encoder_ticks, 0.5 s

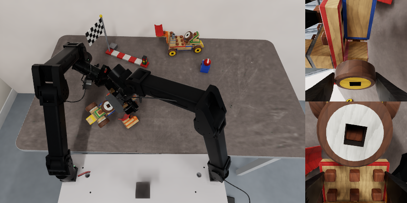R joints 55 115 98 -44 -4 -80, 285 114 144, 21 45 -87, 65 60 47, 77. L joints -3 134 111 -87 60 -151, 391 138 127, -22 -86 -46, 19 42 -89, 51. Camera -142 -32 836, 52 -1 -86, 0 -100 1
2678,3352,3166,1550,2003,1140,77,2012,3571,3308,1057,2729,334,51

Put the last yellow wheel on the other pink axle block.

2678,3346,3172,1619,2016,1120,36,1998,3532,3231,1120,2722,305,9
